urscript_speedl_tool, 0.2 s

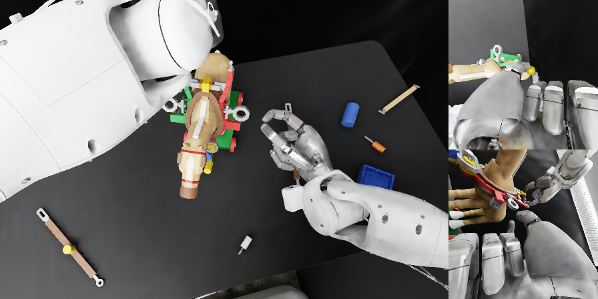R 82 528 246, -90 -28 34, -17 -50 -85, 16, tips -38 -88 192, -35 -109 191, -18 -80 94, 2 -81 88, 23 -81 82. L -74 411 343, -48 76 44, 67 -1 74, 17, tips -37 87 192, -38 114 194, -17 77 97, 3 78 91, 24 78 85. Camera 727, 0 94 34, 100 0 0

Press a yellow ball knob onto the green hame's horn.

speedl(in_tool([0.000, 0.000, 0.000, 0.00, 0.00, 0.00]), a=5) # right
rq_move(204) # right
set_thumb([0.000, 0.000, 0.000]) # right
set_index([0.000, 0.000, 0.000]) # right
set_middle([0.000, 0.000, 0.000]) # right
set_ring([0.000, 0.000, 0.000]) # right
set_little([0.000, 0.000, 0.000]) # right
speedl(in_tool([-0.012, -0.006, 0.005, -0.07, -0.03, 0.01]), a=5) # left
rq_move(255) # left
set_thumb([0.000, 0.000, 0.000]) # left
set_index([0.000, 0.000, 0.000]) # left
set_middle([0.000, 0.000, 0.000]) # left
set_ring([0.000, 0.000, 0.000]) # left
set_little([0.000, 0.000, 0.000]) # left
